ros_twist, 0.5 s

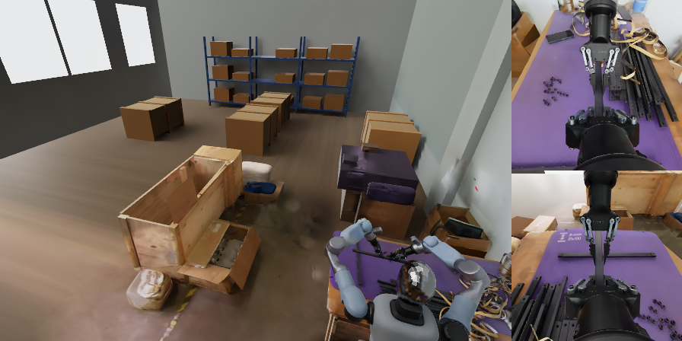R 620 -64 147, 0 71 -71, 100 0 0, 21. L 621 -19 148, 0 -57 -82, -100 0 0, 24. Camera -922 442 1565, 84 27 -47, 31 -95 0

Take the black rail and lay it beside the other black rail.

right_twist: {linear: {x: 0.001, y: 0.000, z: 0.002}, angular: {x: 0.00, y: 0.00, z: 0.00}}
right_gripper: {position: 0.051}
left_twist: {linear: {x: 0.000, y: 0.000, z: 0.000}, angular: {x: 0.00, y: 0.00, z: 0.00}}
left_gripper: {position: 0.000}
